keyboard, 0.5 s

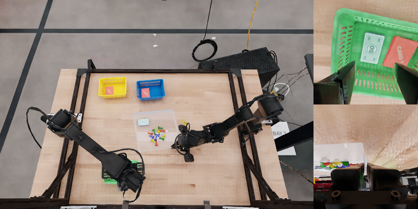R 79 1003 218, -77 63 -12, 13 -2 -99, 2. L -147 959 94, -1 100 1, -100 -1 -7, 42. Camera 1036, -1 91 41, 100 1 0

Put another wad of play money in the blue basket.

R> x2 L> r15 w1 q6 x1
